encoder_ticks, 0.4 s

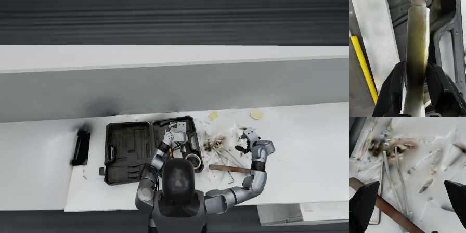R joints -47 -75 1 23 9 52 84, 311 -334 166, 46 30 -84, 50 -87 -4, 82. L joints -81 6 -21 42 -102 57 76, 365 -26 81, 36 -16 -92, -4 -99 15, 24. Camera -117 32 1144, 51 0 -86, 2 -100 2
1515,1194,2061,2315,2149,2635,3001,82,1128,2118,1810,2529,887,2698,2907,24

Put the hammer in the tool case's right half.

1515,1194,2061,2315,2149,2635,3001,82,1118,2069,1828,2548,968,2618,2909,0
